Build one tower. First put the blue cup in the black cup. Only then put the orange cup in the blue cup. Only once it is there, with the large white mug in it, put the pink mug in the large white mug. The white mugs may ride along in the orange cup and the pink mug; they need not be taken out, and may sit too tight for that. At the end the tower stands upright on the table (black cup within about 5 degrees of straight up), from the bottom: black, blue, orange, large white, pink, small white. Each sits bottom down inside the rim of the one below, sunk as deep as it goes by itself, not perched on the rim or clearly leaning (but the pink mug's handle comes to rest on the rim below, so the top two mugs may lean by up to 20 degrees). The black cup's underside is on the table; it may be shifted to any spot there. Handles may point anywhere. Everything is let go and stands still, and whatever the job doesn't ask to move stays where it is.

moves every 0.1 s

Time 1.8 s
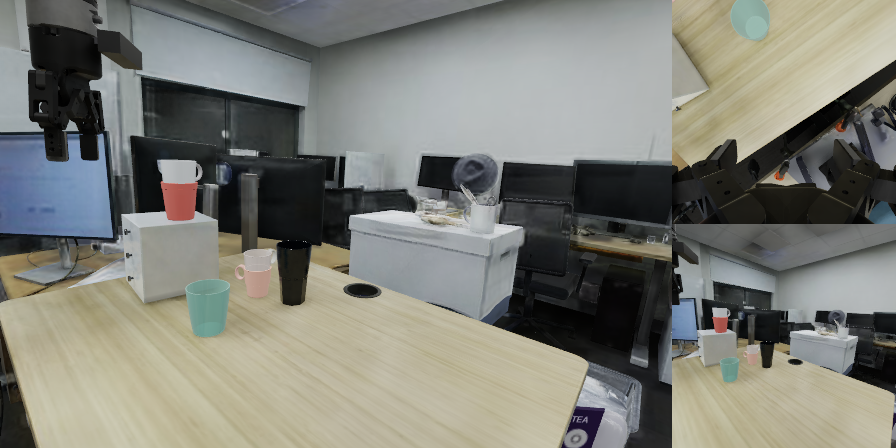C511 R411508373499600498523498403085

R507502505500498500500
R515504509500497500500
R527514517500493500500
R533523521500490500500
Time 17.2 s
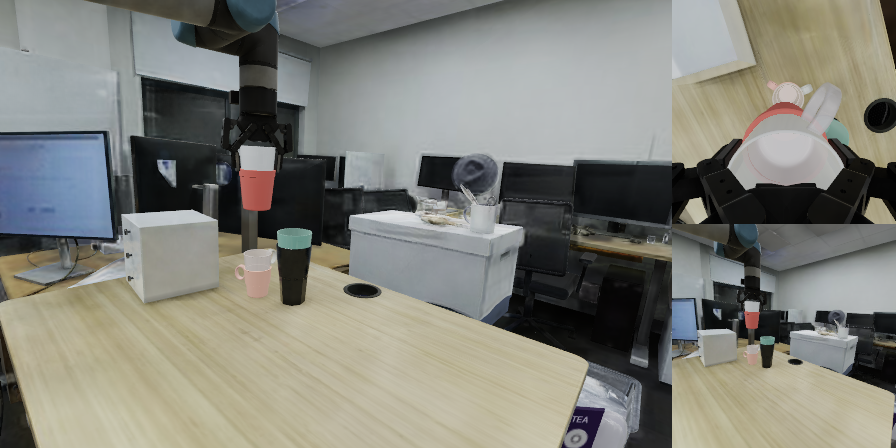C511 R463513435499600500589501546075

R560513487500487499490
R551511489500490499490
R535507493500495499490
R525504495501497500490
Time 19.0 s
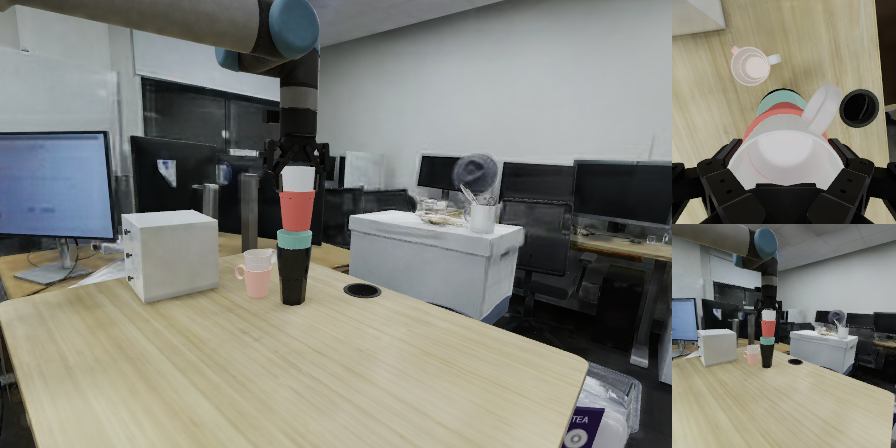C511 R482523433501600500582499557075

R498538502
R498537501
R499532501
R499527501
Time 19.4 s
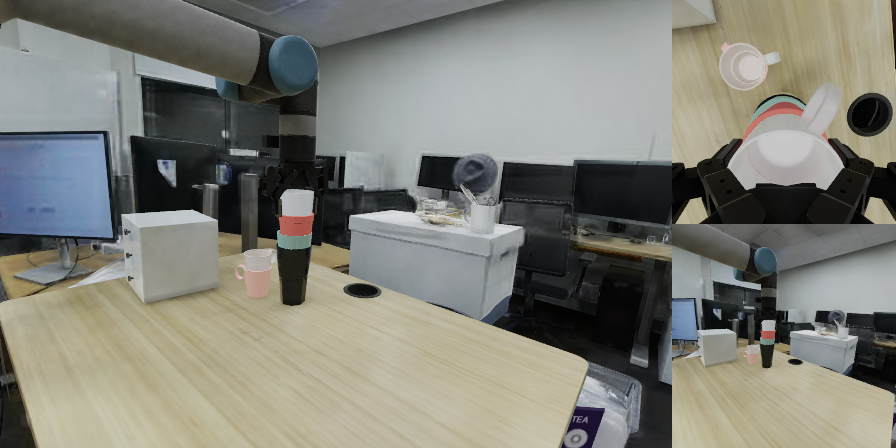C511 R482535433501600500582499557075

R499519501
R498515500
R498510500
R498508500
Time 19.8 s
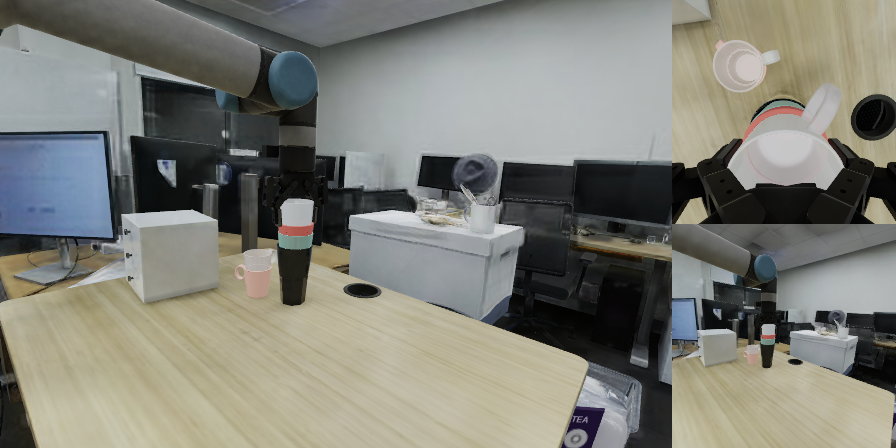C511 R482539433501600500582499557075

R499505501
R498503500
R498502500
R498502500
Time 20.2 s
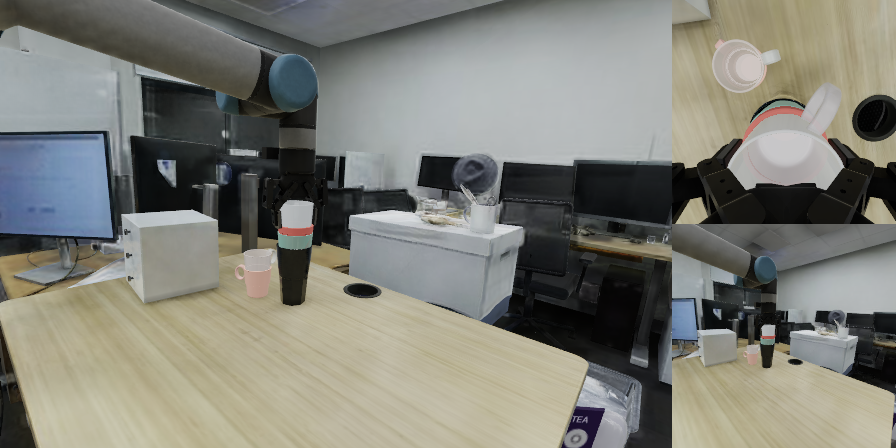C511 R481540433500600500582500557075

hold
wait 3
R500500500500500500514
R500500500500500500510
R500500500500500500510
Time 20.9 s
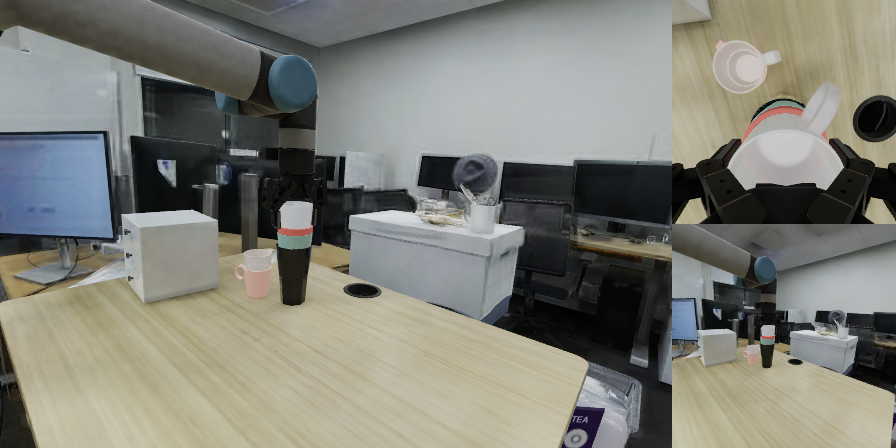C511 R481540433500600500582500557077

R500500500500500500508
R500492500
R500484500
R500468500
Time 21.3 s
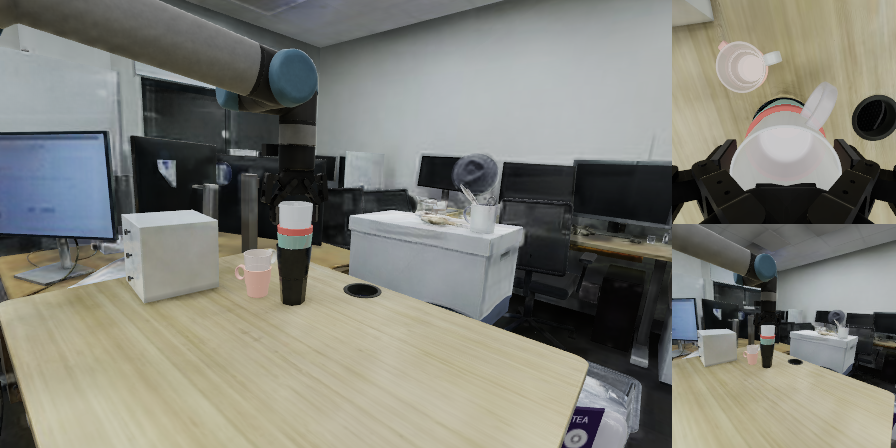C511 R481538433500600500582500557085

R500458500
R495447502501491500500
R490443504501481500500
R474457509501468499500
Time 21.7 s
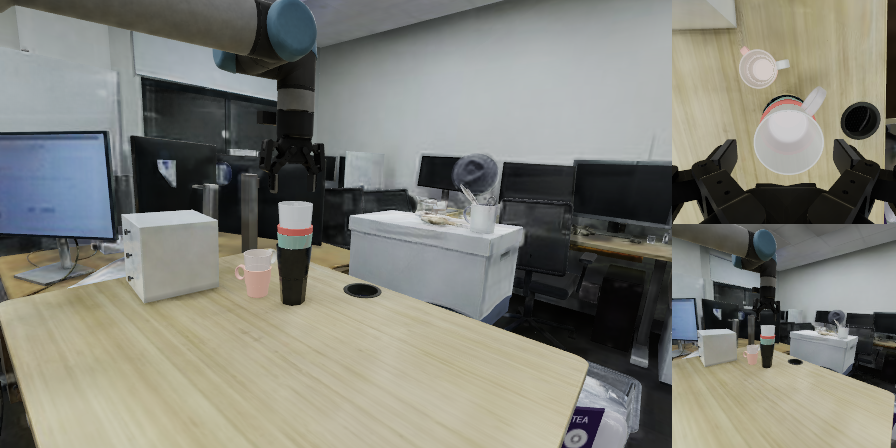C511 R480522434499600500576501565085

R461474513500461499500
R455501514500457499500
R460515513500457500500
R470533509501457500500
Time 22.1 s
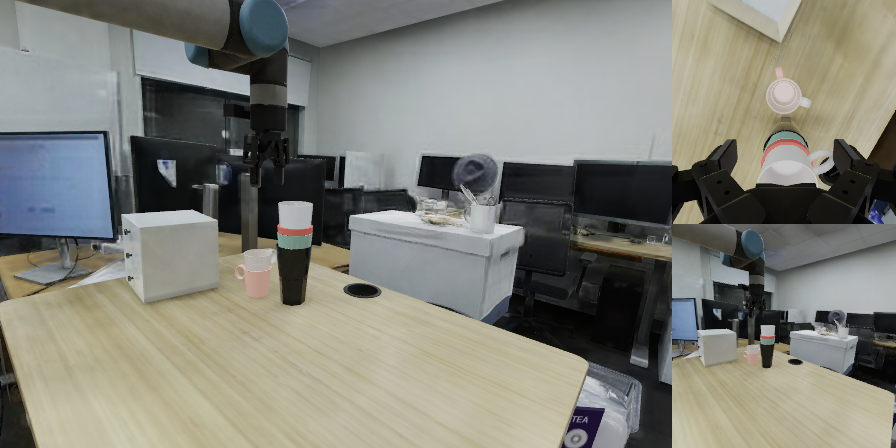C511 R464521439500600500528500596085

R476540508501457500500
R485550505500462500500
R489555504500466500500
R495551501500480500500
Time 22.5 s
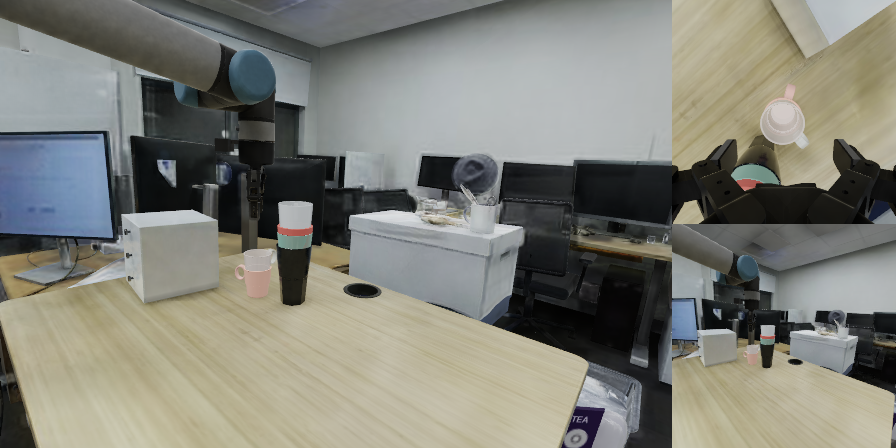C511 R458539440500600500482500598085

R498545500500491500500
R501531500
R501523500
R500510500
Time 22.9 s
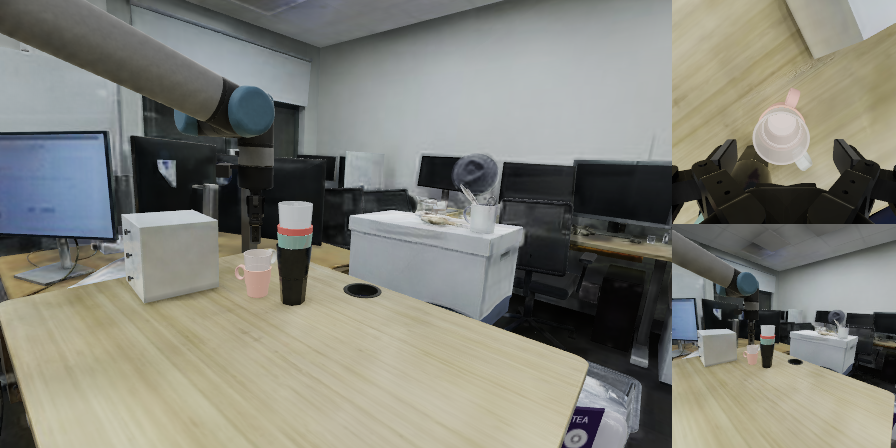C511 R458550441500600500478500598085

R500505500
hold
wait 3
R502506499500500500494
R503512498500500500494
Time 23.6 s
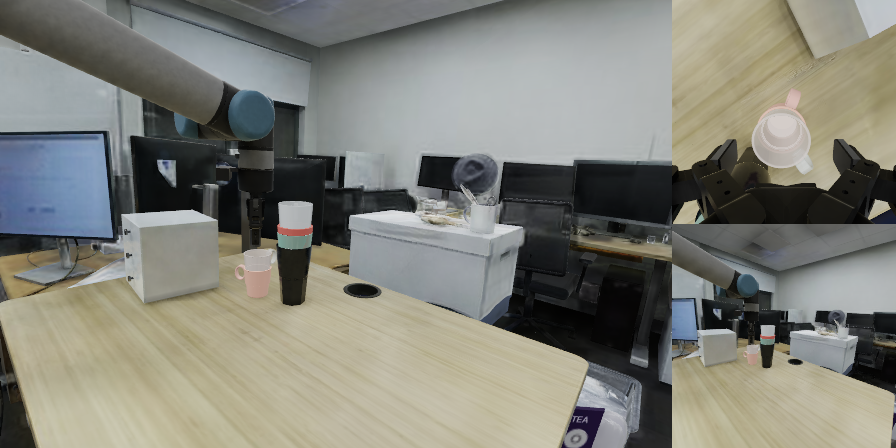C511 R459552440500600500478500597082

R504520498500500500494
R504524498
R503527498
R501527498
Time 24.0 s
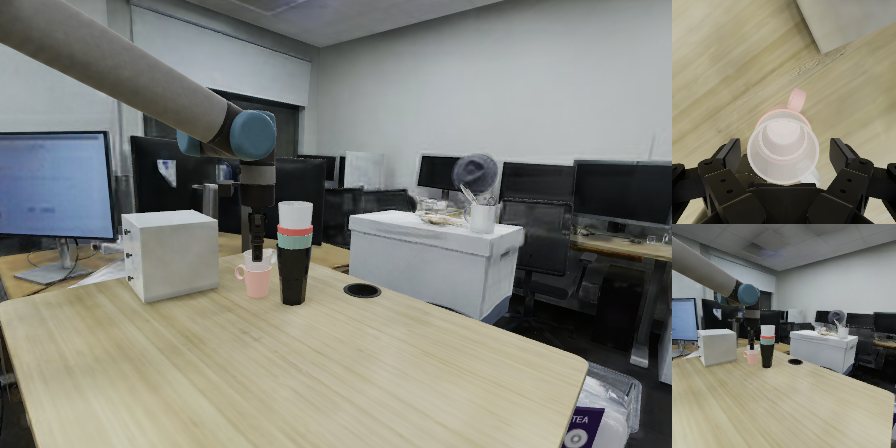C511 R459559440500600500478500597079

R501523499
R501519499
R501514499
R500511498
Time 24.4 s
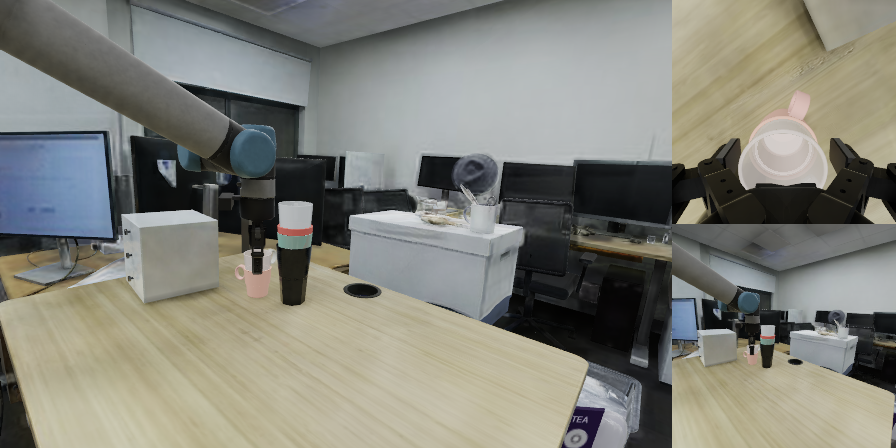C511 R460566440500600500478500597079

R500507499
R501505499
R501503499
R501502499
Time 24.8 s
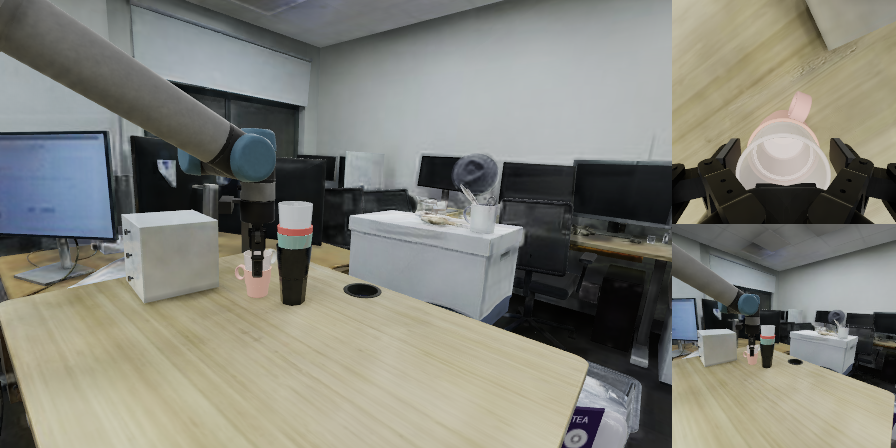C511 R460568440500600500478500597079

hold
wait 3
R500500499500500500460
R500500500500500500460
R500500500500500500460
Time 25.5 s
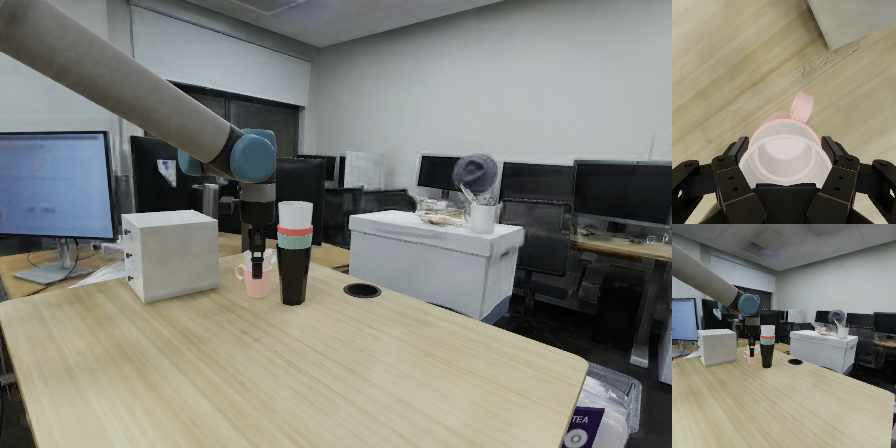C511 R460568440500600500478500597062

R500499500500500500460
R500499500500500500460
R500499500500500500460
R500490500500500500460
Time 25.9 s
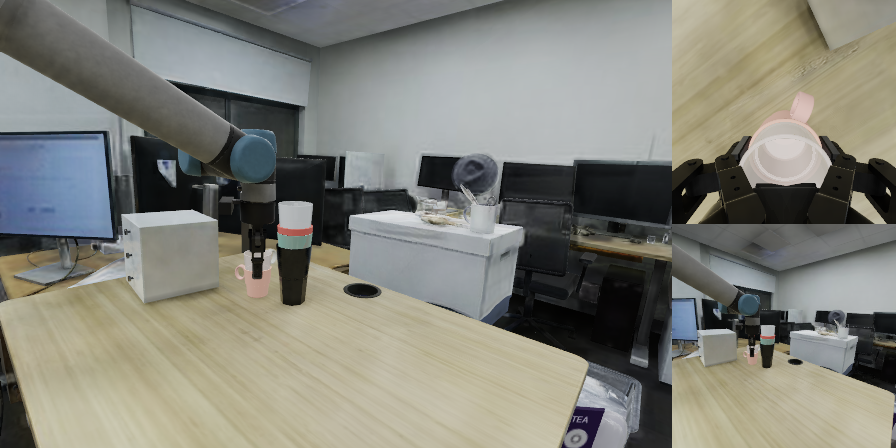C511 R460568440500600500478500597059

R500481500
R499464500
R499453501
R498439502
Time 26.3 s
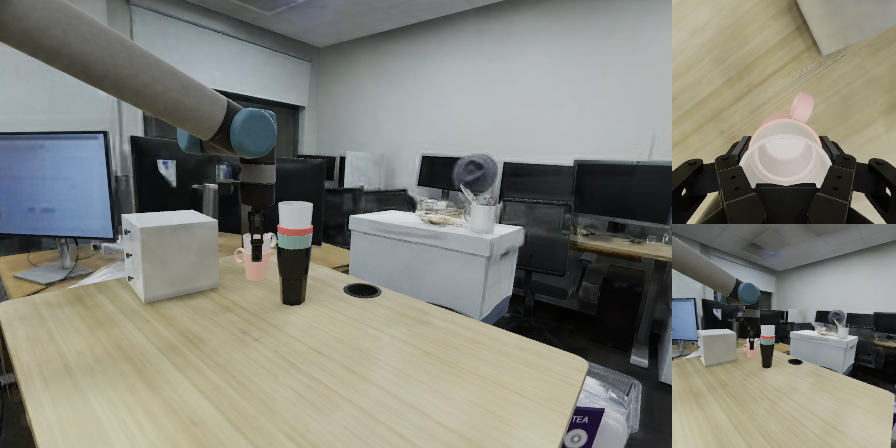C511 R459556440499600499478500597059

R498432502
R497427502
R497427502
R496427502
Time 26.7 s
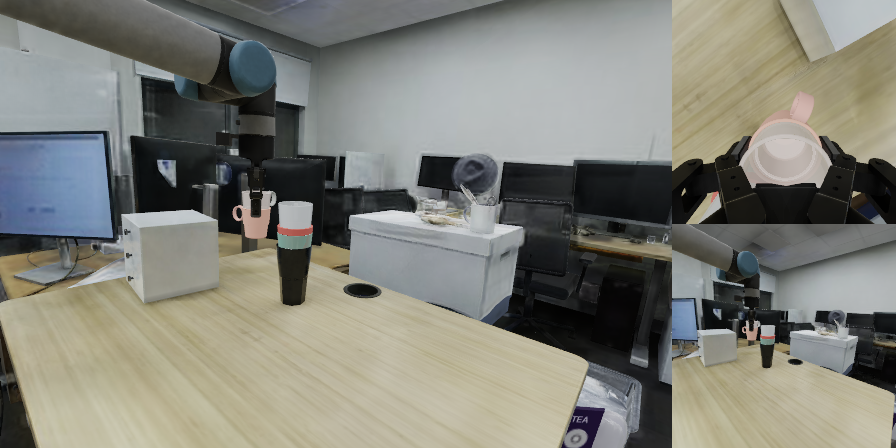C511 R459531440499600499478500598059

R496427502
R506430499
R517433496
R538452490
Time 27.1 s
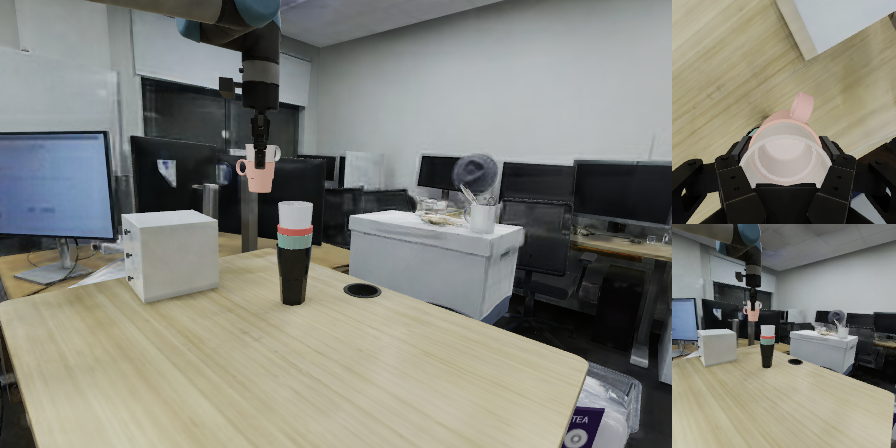C511 R461509439499600500478500597059

R552469486
R554495485
R546507487
R530515492
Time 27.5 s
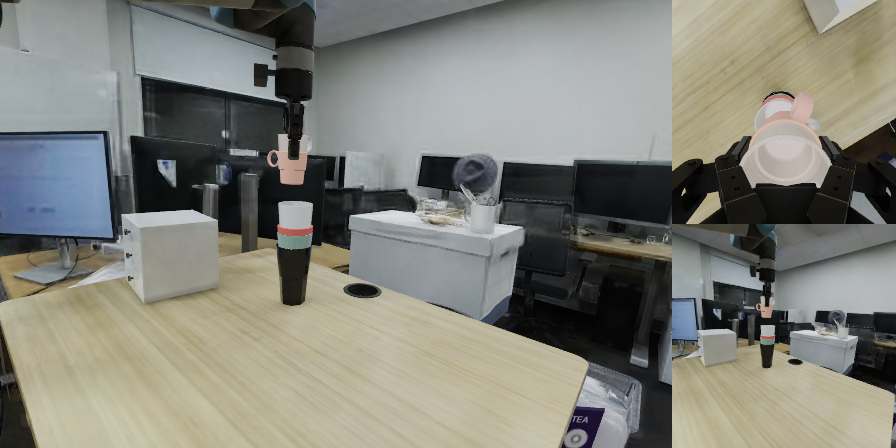C511 R480504434500600500478500597059

R520512495
R508507498
R504504499
hold
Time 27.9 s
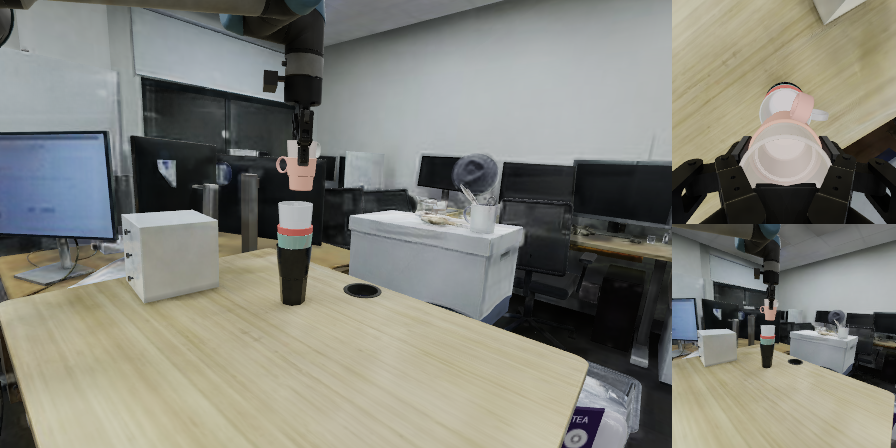C511 R483506433500600500478500597059

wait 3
R498503500
R495506500
R493509500
R493509500
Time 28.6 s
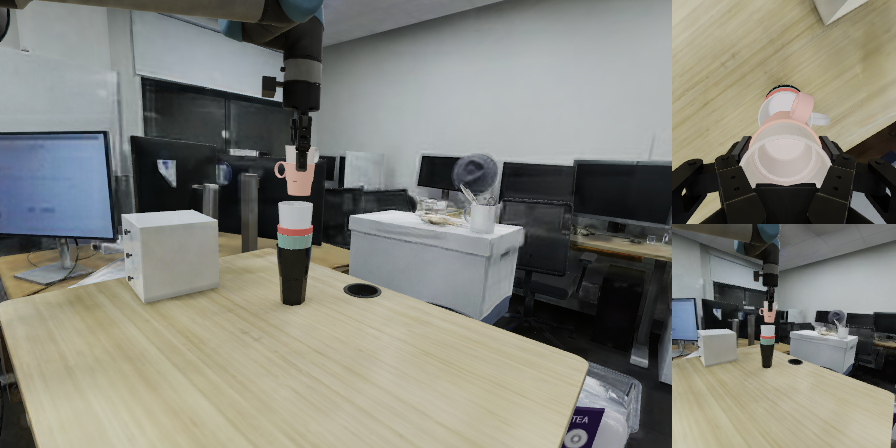C511 R482509433499600500478500597059

R494516501
R494523501
R495523501
R496518500
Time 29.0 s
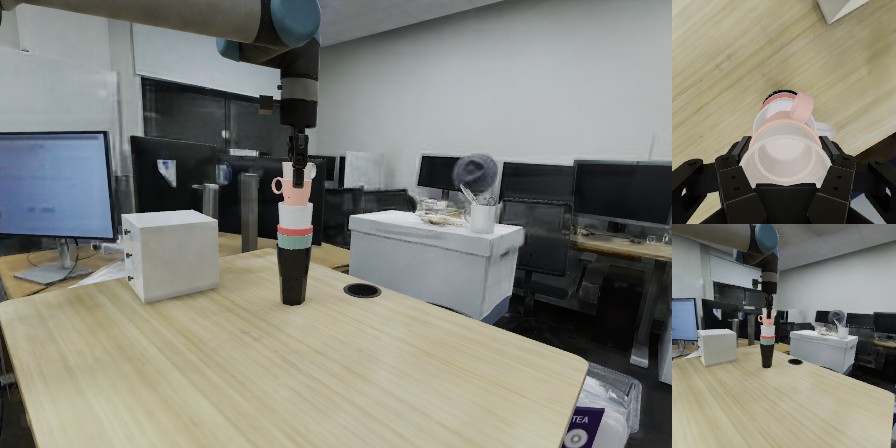C511 R481518433499600500478500598059

R498511501
R498508501
R498503501
R498503501
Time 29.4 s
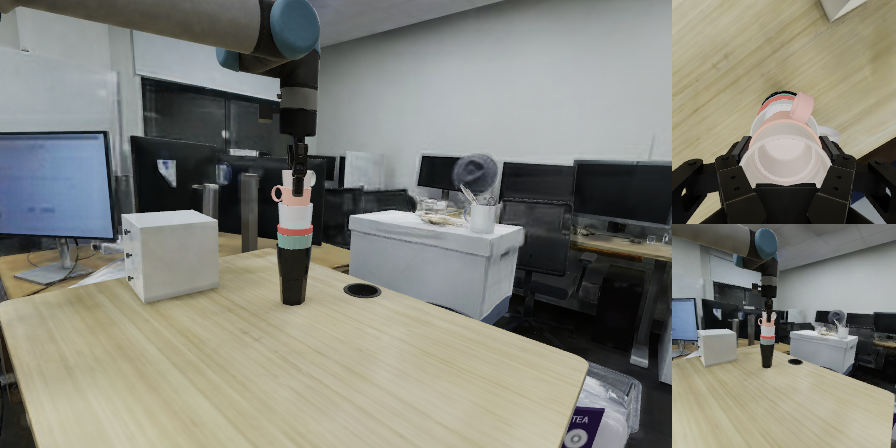C511 R481521433499600500478500598059

R498500501
R498499501
R498498501
R498498501
R498498500
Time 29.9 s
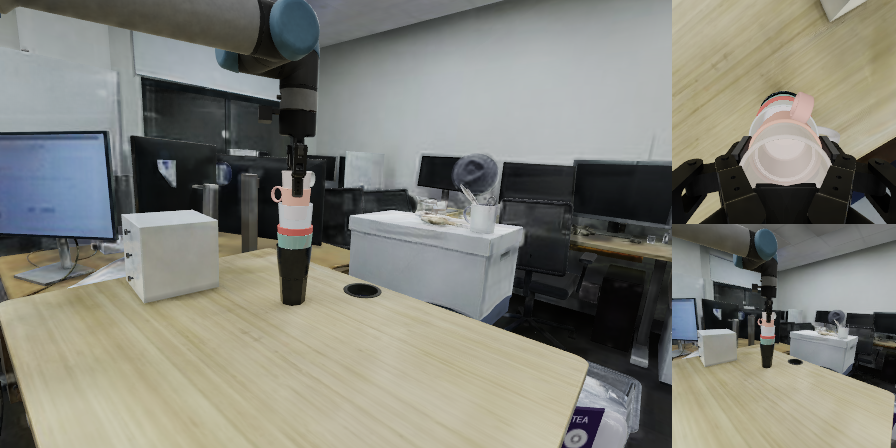C511 R481521433500600500478500597059

hold
R500499500501500499526
R500499500501500499526
R500499500500500500526
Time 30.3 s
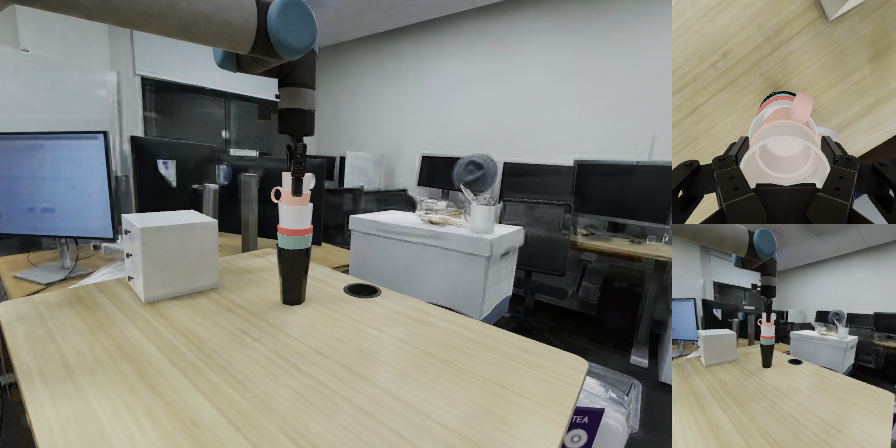C511 R481521433500600500478500597070

R500499500500500500521
R500495500500500500510
R500489500
R500476500
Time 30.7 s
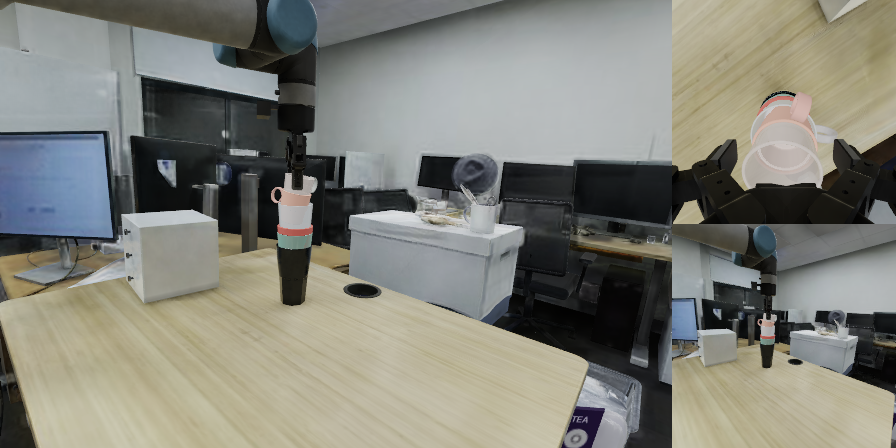C511 R480518433500600500478500597085

R500469500
R501460500
R501457500
R501460500
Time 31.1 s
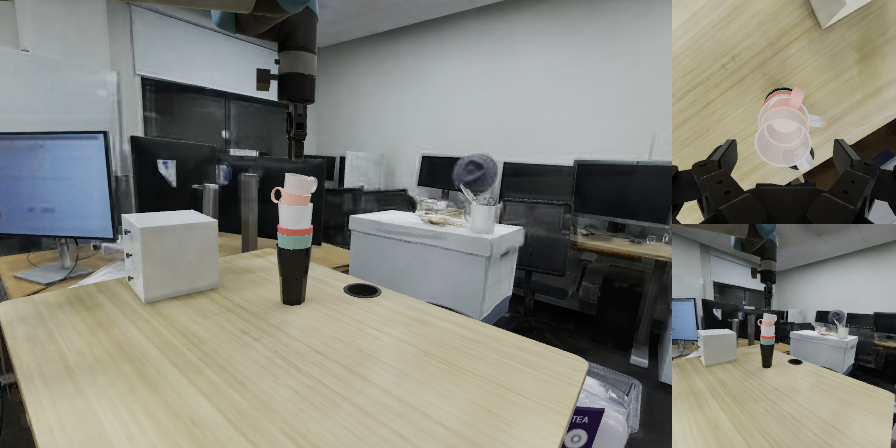C511 R480503433500600501478500597085

R500467500
R501478500
R501485501
R501495501
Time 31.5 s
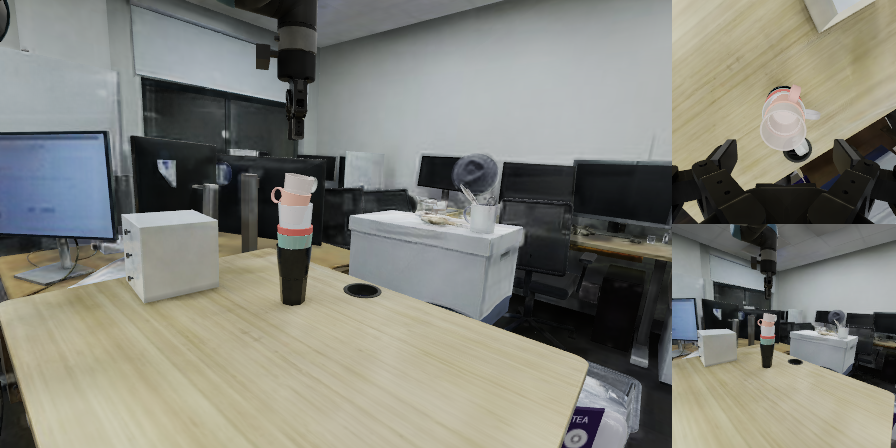C511 R480495433501600501478500597085

hold
R501502500
R501502500
R501502500
hold
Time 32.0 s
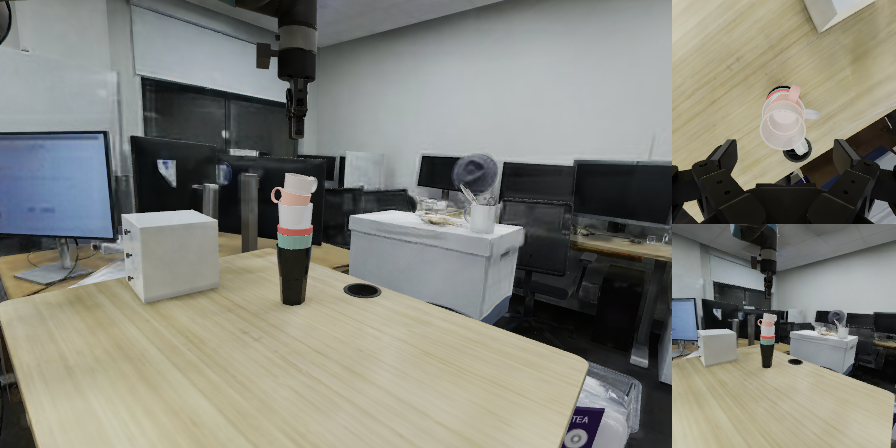C511 R480495433500600500478500597085

hold
hold
hold
hold
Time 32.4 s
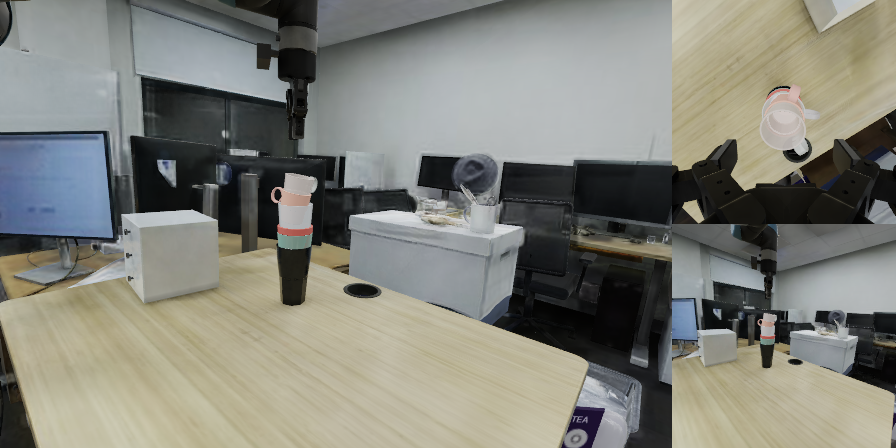C511 R480495433500600500478500597085

hold
hold
hold
hold
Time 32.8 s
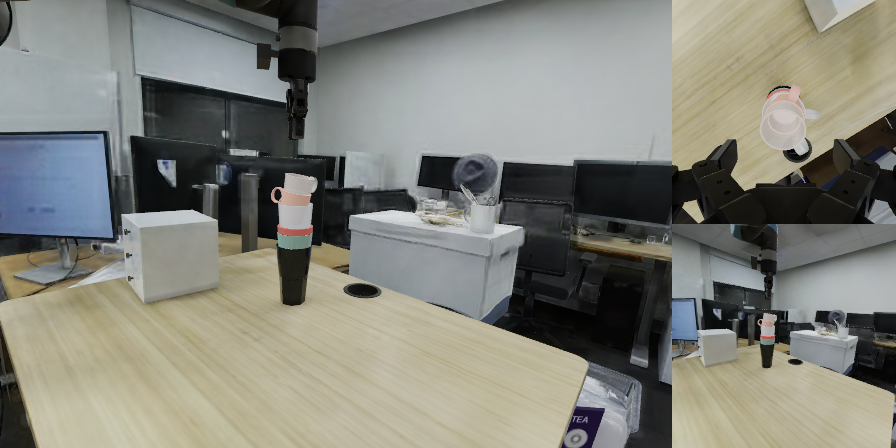C511 R480495433500600500478500597085

hold
hold
hold
hold
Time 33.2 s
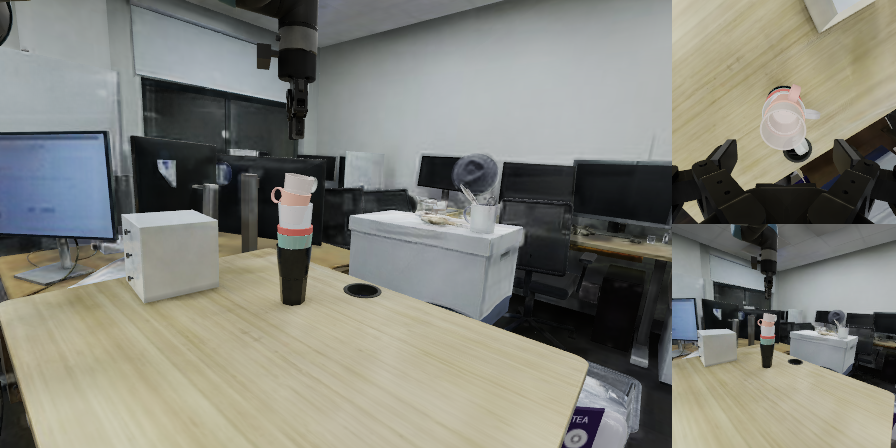C511 R480495433500600500478500597085

done
